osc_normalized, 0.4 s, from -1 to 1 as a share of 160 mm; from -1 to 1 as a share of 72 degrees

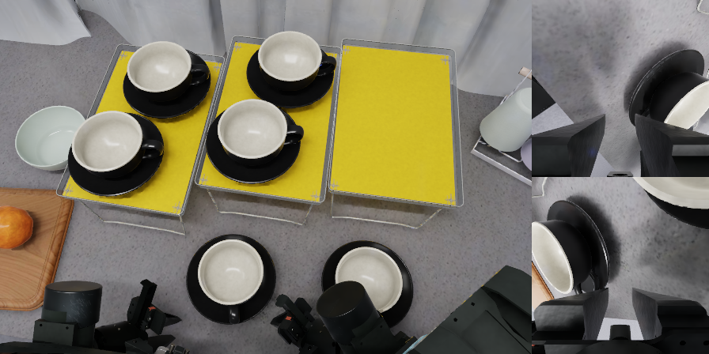R 224 -23 56, 26 61 -75, -54 -55 -63, 26. L 224 149 68, 27 -51 -82, 80 -36 49, 30. Camera 149 -9 752, 43 1 -90, -2 -100 -2

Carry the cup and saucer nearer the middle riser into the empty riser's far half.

[0.042, 0.074, -0.138, 0.027, -0.028, -0.025, 0.45, 0.093, -0.042, -0.189, -0.030, -0.175, -0.161, 0.36]
